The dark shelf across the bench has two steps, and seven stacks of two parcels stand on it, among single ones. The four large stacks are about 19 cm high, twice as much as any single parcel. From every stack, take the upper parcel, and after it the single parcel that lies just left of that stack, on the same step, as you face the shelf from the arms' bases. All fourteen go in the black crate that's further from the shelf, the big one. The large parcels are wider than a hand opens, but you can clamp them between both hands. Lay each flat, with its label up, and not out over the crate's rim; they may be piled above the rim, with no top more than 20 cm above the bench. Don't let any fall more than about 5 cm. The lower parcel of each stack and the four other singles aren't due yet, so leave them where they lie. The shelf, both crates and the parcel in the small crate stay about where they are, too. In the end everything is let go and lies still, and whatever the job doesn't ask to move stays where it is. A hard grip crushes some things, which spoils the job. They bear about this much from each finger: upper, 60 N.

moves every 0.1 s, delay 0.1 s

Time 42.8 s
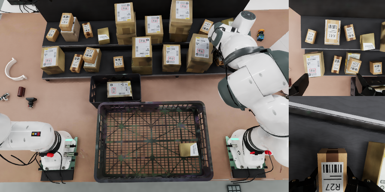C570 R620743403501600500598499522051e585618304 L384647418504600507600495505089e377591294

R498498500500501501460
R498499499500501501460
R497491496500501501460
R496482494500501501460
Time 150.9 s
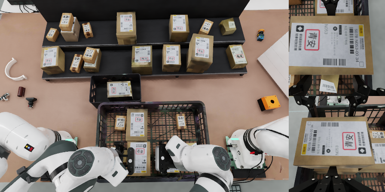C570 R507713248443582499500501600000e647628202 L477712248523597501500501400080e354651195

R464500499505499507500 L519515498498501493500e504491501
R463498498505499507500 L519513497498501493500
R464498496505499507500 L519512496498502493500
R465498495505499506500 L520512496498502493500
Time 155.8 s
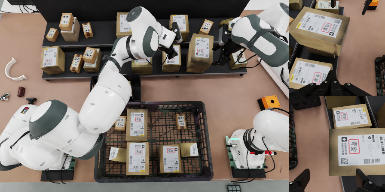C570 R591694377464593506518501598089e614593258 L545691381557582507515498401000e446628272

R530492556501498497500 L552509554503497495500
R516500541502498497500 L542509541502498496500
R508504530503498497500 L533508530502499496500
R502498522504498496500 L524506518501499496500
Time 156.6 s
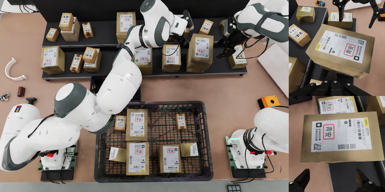C570 R598700386462593502519505598089e621590274 L557692395560579511517500401000e451640289

R506483518505498495500 L509504507500499497500
R504484516504499496500 L507505507
R503488511503499497500 L505504506
R502493505 L503502504
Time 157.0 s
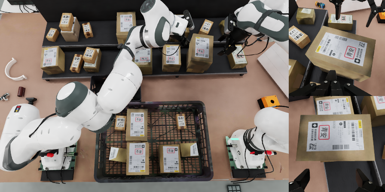C570 R599696391466594506517500599089e621590274 L559694397561578511517500402000e451641290

R501497500 L502499501
R501500497 L501497499
R501500497 L500497498
R501501497 L499497499
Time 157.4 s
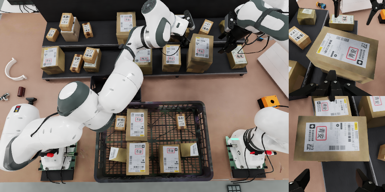C570 R599695392466594506516499599089e620590275 L560694397562578511518500402000e451642291

R501501497 L498498499
R501501497 L498498499
R501501497 L498498499
R500502497 L498498499
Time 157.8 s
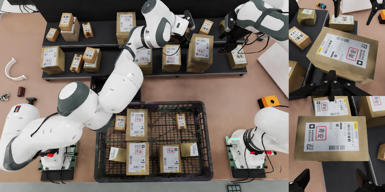C570 R599695392467594507517499599089e620590274 L560694397562578511518500402000e451642291

R500502497 L498498499
R500501497 L498498499
R500501498 L498499499
L498499498
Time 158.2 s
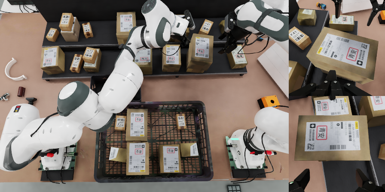C570 R599695391467594506517500599089e620590274 L560693397562578511518500402000e451642291

L498500498
L498501498
L498501498
L498501498
L498501498
L499501498
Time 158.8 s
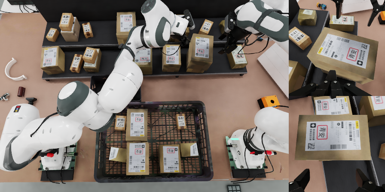C570 R599695391467594506517500599089e620590274 L560693398562578511518500402000e451642290

L499501498
hold
hold
hold
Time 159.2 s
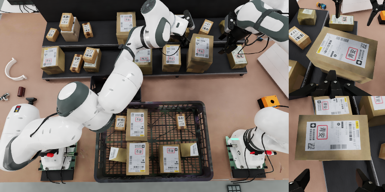C570 R599695391467594506517500599089e620590274 L560693397562578511518500402000e451642290

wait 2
R496510502500500501500 L502510501
R493521503500501502500 L504520502502501499500
R493534504 L504536502
R494544506500501501500 L505548503
R495542507 L505546504
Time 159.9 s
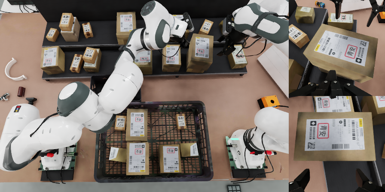C570 R598702390468595506517500599089e621590276 L560699396562578510517499402000e452643290

R497537508 L505540505
R496523510 L509524506
R493513511 L513511506502499499500
R488505511 L517503504
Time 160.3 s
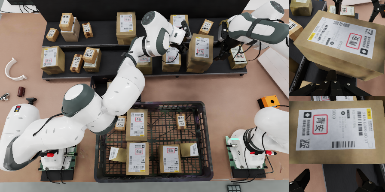C570 R597710389467594505517501598089e624590281 L560709396562578511518499402000e453647289

R485501511 L520500502
R481497511501500503500 L523499498500500498500
R478495512501500504500 L525499496500500497500
R475493512501499505500 L527499494499500497500
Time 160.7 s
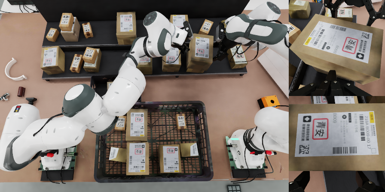C570 R594710389467594505517501599089e625590282 L563707394563577510516499401000e453647289

R470492511500499506500 L529498492499501496500
R470482510500500506500 L527490491499501496500
R471471509501500505500 L526481489498501497500
R470462508501500506500 L525470488498502497500
R469454507501500506500 L524462486497502497500
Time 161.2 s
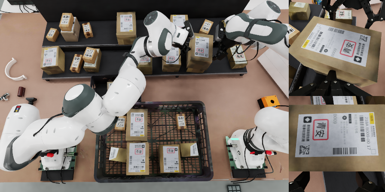C570 R594708390468594505517501599089e623590280 L563704394563577510517500401000e453646290

R468456506501500507500 L524464485498502497500
R467461505501501507500 L523469485498502498500
R466471505501501507500e492501492 L523479485498502498500
R466479505501501508500 L523487485498502499500
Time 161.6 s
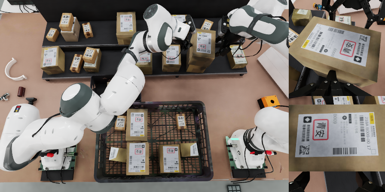C570 R594700390469595505517500599089e620590276 L563696395564577510516499401000e452644290

R467484505500500508500 L523492485498502498500
R467486505500500508500 L523494485498502498500
R467487506500500508500 L524494485498502498500
R467487506500500508500 L524494485
